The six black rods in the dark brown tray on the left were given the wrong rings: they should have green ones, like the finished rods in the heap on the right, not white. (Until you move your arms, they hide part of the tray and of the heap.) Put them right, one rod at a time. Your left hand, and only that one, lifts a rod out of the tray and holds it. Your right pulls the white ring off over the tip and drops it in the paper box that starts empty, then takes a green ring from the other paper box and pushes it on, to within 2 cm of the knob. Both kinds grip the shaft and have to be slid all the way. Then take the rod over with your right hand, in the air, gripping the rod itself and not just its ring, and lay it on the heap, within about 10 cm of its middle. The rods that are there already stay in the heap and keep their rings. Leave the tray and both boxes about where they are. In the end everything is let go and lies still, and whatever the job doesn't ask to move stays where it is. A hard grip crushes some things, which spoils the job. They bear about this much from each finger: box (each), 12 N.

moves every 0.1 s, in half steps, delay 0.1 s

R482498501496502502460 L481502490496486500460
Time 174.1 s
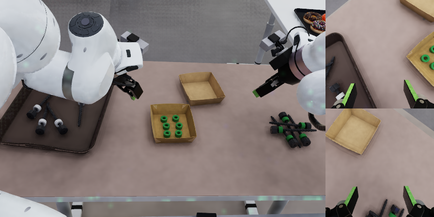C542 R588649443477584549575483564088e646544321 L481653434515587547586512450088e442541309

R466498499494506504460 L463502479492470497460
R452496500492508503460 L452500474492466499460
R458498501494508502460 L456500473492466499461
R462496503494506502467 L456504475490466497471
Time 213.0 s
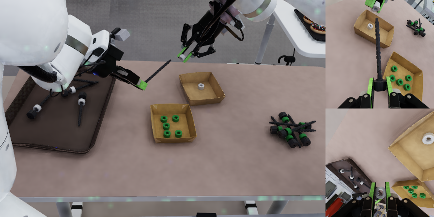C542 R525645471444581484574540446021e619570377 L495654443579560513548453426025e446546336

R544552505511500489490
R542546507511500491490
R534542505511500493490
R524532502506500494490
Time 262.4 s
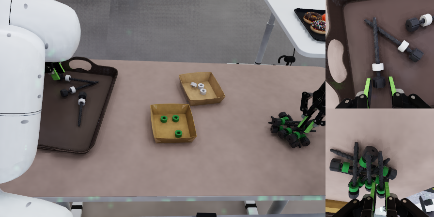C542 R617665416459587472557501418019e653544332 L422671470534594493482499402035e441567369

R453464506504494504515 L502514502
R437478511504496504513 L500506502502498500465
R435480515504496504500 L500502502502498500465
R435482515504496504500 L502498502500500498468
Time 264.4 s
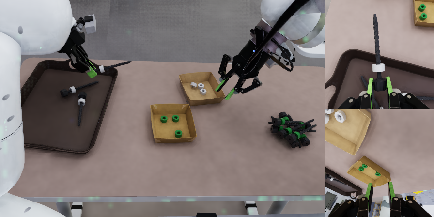C542 R552647430451584479570524433034e635547344 L456657458554584506524492403026e444550347

R431490515504496504500 L562498473489480487490
R431490515504496504500 L564496475489480487490
R431492515506494506500 L566494477489482487490
R431490517504494506500 L562496475487484487490
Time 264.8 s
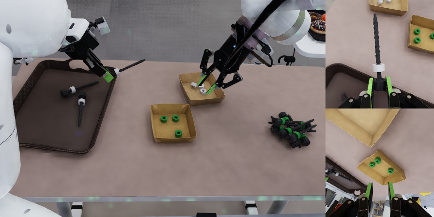C542 R538645433449584480572528436034e629550349 L470656452561579508536481409025e445548342

R431490515504494506500 L562496475485484487490
R431490517504494504500 L562496477485484485490
R431490515504494504500 L564496477485484485490
R431490515504496504500 L562496477485484487490
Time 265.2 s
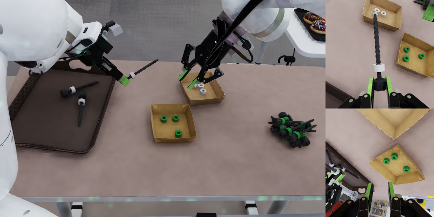C542 R524644436447583481573533441034e622553353 L483655447568573507544467416025e445547339

R431490515504496506500 L564496475483486487490
R459494509 L537496485490492493490
R465494507502496502500 L519498493496496496490
R463492507502496502500 L510496497496496496490
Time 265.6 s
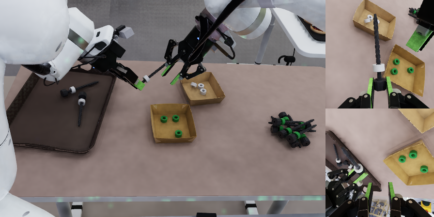C542 R513643439446582482574536443034e617557357 L493655443573568505547456423025e446546337

R453490508 L517498493494496496490
R474498504500498502500 L510498497
R484496505 L504498500
R482494503500498502500
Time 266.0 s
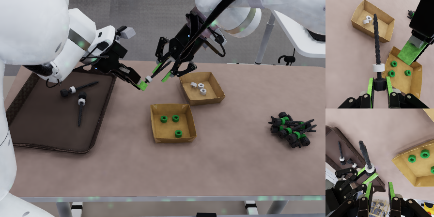C542 R506642440445582482574538445034e613560359 L495655442574567505548454425026e447546337

R476494502500496502500
R480498502
R486496503
R486494501500498502500
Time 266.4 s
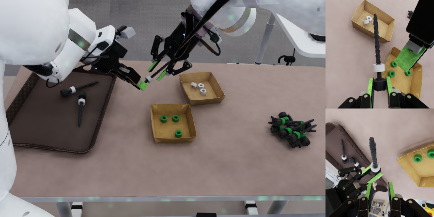C542 R503641441445581482575539447034e611561361 L495655442574567505548454425026e447546337

R484496501
R484496501
R490498501
R496498500
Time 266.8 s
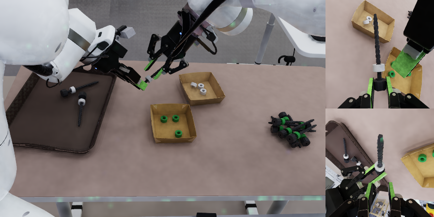C542 R500641442444581482575540447034e610563362 L495655442574567506548453426026e447546337

hold
hold
R499522516498502504500
R498544532495504508500
R493554536495502510500
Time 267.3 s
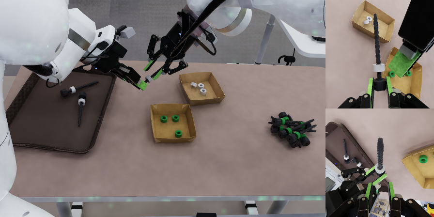C542 R500642442444581482574540446034e610563362 L495655442574567506548453426026e447546337

R490542527495500508500
R489516513
R494508506
R496502500500500502466
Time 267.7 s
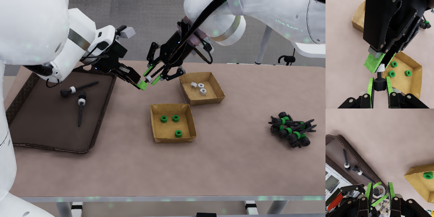C542 R499652449440578481572542444034e607569368 L495655442574567506548453426026e447546337

R496498500500500502466
R502496504500500502469
R506494506500500502478
R523488520500500502479
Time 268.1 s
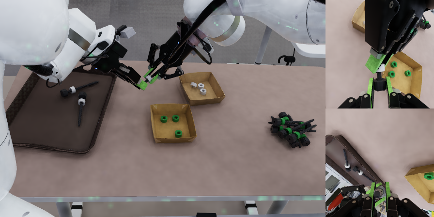C542 R499652449440578481572542444021e607569368 L495654442574567506548453426026e447546337

R538480533500500500479
R551474544500498500479
R551474544
R547478544
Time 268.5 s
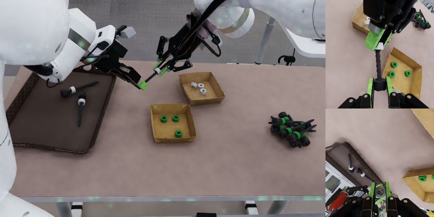C542 R507648456439577481571542444021e610569371 L496654442574567506548453426026e447546337

R547480544
R547480544
R549480542
R548494532500500498490
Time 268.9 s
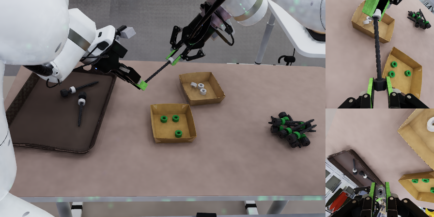C542 R515644465439577482571543444021e613570374 L495655442574567506548453426026e447546337

R545508519502500496490
R544532501507500492490
R547542494509500491490
R547548488509500489490
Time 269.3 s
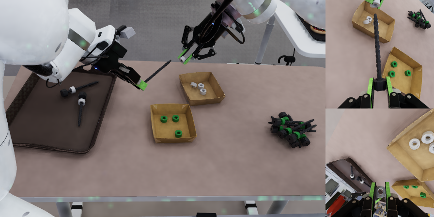C542 R527647470443580484573541445021e616569374 L495655442574567506548453426026e447546337

R545548489509500489490
R543546489511500491490
R537542489509500493490
R527530492506500494490
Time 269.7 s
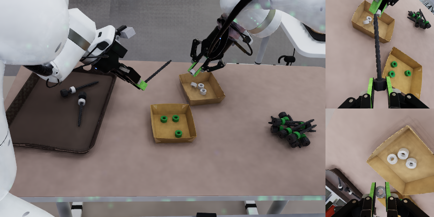C542 R536658468449585490576539448021e617565371 L495655442574567506548454426025e447546337

R516526495504500494490
R512522497504500496490
R510522495504500496490
R510516497
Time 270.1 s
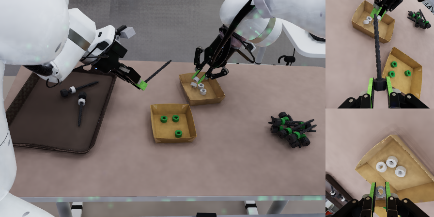C542 R540664467452588493577538449021e617564370 L495655442574567506548454426025e447546337

R508512497502500498490
R506510498502500498490
R502506498
R502508496502500498514
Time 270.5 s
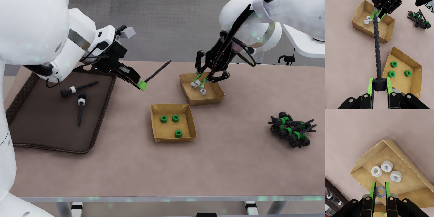C542 R541667467454588494578537449021e617564370 L495655442574567506548453426025e447546337

R504510498502500498507
R506512496502500498507
R502504498
hold
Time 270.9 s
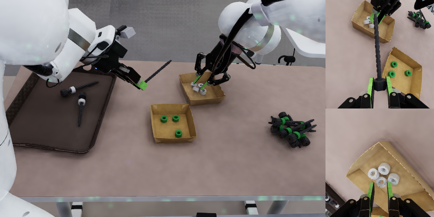C542 R542669467455589495578537450028e617564369 L495655442574567506548453426025e447546337

hold
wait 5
R493482485511500487500
R486464473522500476500
R473460456528502470500
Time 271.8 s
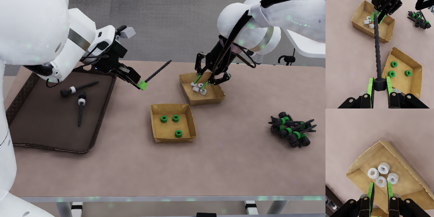C542 R541667466460592500581535452028e616563367 L495654442574567506548453426025e447546337

R477478454526502472500
R485498461526502470500
R475498456526500472500
R472498450526500472500
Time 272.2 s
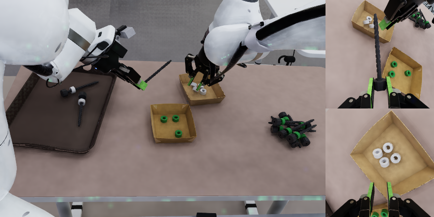C542 R537662457478596516587527458028e614557356 L495655442574567506548453426025e447546337

R476502452528502472500
R475502454528502472500
R472500450528500472500
R486498475517502483500
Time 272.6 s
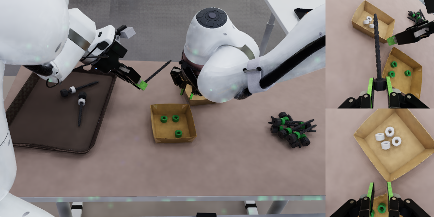C542 R530662445499593536592515464028e610556347 L495655442574567506548453426025e447546337

R485500481515502485500
R487502483515500483500
R476500468517500483500
R484500479511502491500
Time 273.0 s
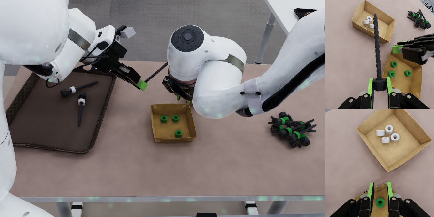C542 R528662440509588546593508465028e607557343 L495655442574567506548453426025e447546337

R496498498509502493500
R492500493509500491500
R483502481509500491500
R487502485509500493500
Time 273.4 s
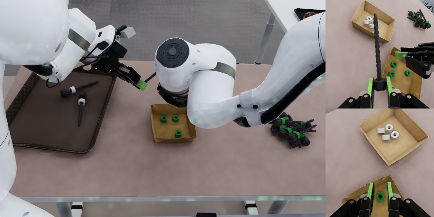C542 R525662436516584552594504465028e604558341 L495655442574567506548453426025e447546337

R494500496506500494500
R492500493506500494500
R489502489506500494500
R491500491506500494500
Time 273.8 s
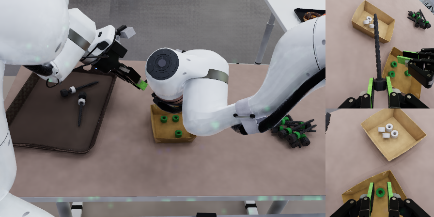C542 R523662432520581556594501466028e602559339 L495655442574567506548453426025e447546337

R496502498
R498500504
R498500504
R496500502
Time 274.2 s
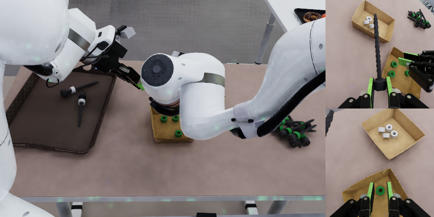C542 R523662432522579557594499465028e601559338 L495655442574567506548453426025e447546337

R496502502
hold
hold
hold
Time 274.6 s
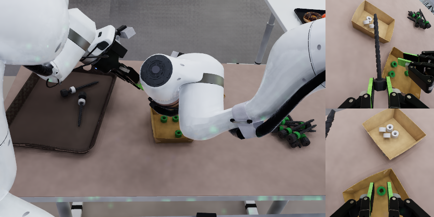C542 R523662432522579558594500466028e600560338 L495655442574567506548453426025e447546337

hold
R500528498
R500554498
R500560500
R498540502
R500514500
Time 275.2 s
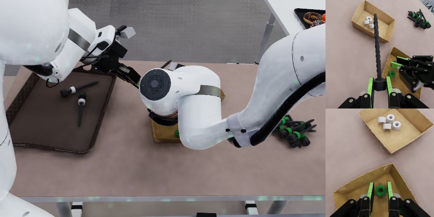C542 R523672432522579557594499465028e596563339 L495655442574567506548453426025e447546337

R500510500
R500506500500500500472
R500502502500500500472
R500498500500500500474
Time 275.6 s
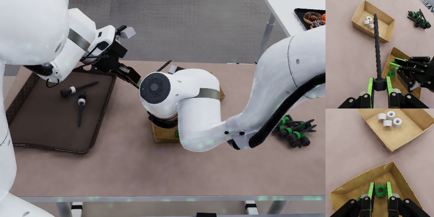C542 R522674432521579557594500465023e596563339 L495654442574567506548453426025e447546337

R500496500500500500479
R500474500500500500479
R502454500500500502479
R506438506493500508490
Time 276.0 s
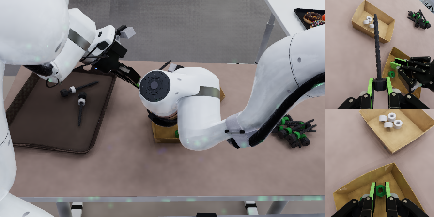C542 R522671432521579558594500465021e597562339 L495654442574567506548453426025e447546337

R507442513485500513490
R508450525476500520490
R506456531474500526490
R505464535472498528490
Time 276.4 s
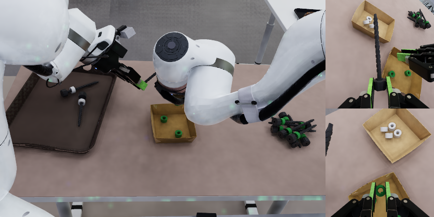C542 R523659436511587548593508464021e605557342 L495654442574567506548453426025e447546337

R505470538472498528490
R503474544472498528490
R502474546472498528490
R502476546472498530490
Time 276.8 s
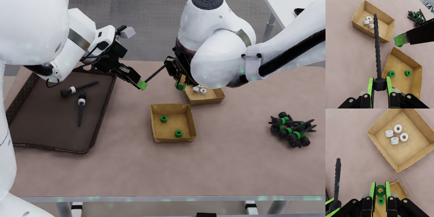C542 R524653444495594533591518462021e611555347 L495654442574567506548453426025e447546337

R502478548472498530490
R500480550472498528490
R498480550472498528490
R496480548474498528490
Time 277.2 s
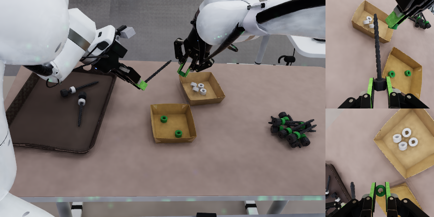C542 R526647456472595511585530456021e614558355 L495654442574567506548453426025e447546337

R497482542478498524490
R494488528485498517490
R485490519483498517490
R481492515483498519490
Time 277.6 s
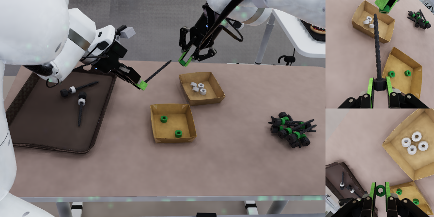C542 R525644464457590497579537451021e614562364 L495654442574567506548453426025e447546337

R487492519483498519490
R491496509491500511490
R488496501493498510490
R484496499491498509490
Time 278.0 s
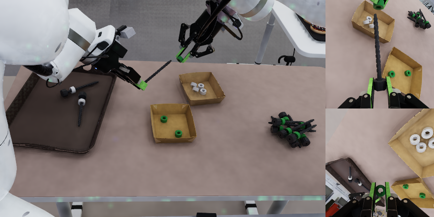C542 R523643467447584489575540448021e614567370 L495654442574567506548453426025e447546337

R486498505487498511490
R485498509489500513490
R482496503489500513490
R490496499493498508490
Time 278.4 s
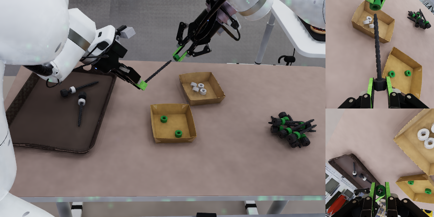C542 R520642468441579483572542444021e614570374 L495654442574567506548453426025e447546337

R496498500
hold
R498500496
hold
